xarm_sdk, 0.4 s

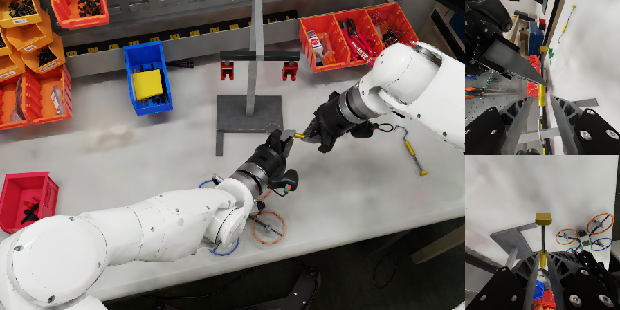R 492 -172 171, 21 39 -90, -88 48 0, 11. L 498 -143 164, 62 -73 -28, -27 14 -95, 27. Camera 85 87 916, 46 -10 -88, -22 -98 0
right.set_servo_cartesian([492.2, -172.5, 170.9, 180.0, 26.4, -118.9])
right.set_gripper_position(115)
left.set_servo_cartesian([497.5, -142.8, 164.2, -106.4, -6.3, -138.0])
left.set_gripper_position(292)

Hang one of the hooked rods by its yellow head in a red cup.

right.set_servo_cartesian([492.1, -172.7, 170.3, 180.0, 26.5, -118.9])
right.set_gripper_position(0)
left.set_servo_cartesian([498.5, -144.2, 164.1, -106.5, -6.0, -138.1])
left.set_gripper_position(0)
